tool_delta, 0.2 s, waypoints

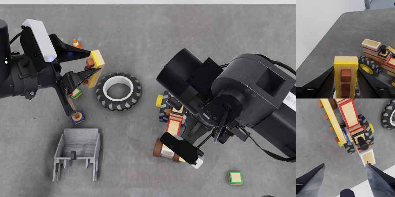R 109 467 253, 6 90 43, -79 -22 57, 57. L -103 390 311, 73 41 54, 43 34 -84, 31. Camera 716, 1 86 51, 100 -1 0

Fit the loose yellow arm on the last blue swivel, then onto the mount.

R501507510503496478501 L500500500500500500469
